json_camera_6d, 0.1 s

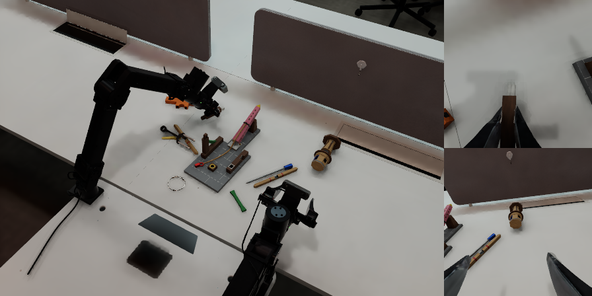R 215 133 1223, 48 -53 69, 86 44 -26, 88. L -26 -142 1588, 52 25 82, 58 61 -55, 14. Camera 1125, 0 -67 -74
{"right": {"position": [0.215, 0.133, 1.223], "rotation": [0.171, -0.720, -0.673, 0.858, 0.444, -0.257], "gripper": 0.088}, "left": {"position": [-0.026, -0.142, 1.588], "rotation": [0.635, -0.754, -0.167, 0.576, 0.606, -0.549], "gripper": 0.014}}

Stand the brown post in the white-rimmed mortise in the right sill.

{"right": {"position": [0.215, 0.133, 1.223], "rotation": [0.171, -0.720, -0.673, 0.858, 0.444, -0.257], "gripper": 0.088}, "left": {"position": [-0.025, -0.145, 1.585], "rotation": [0.631, -0.756, -0.173, 0.576, 0.606, -0.548], "gripper": 0.000}}
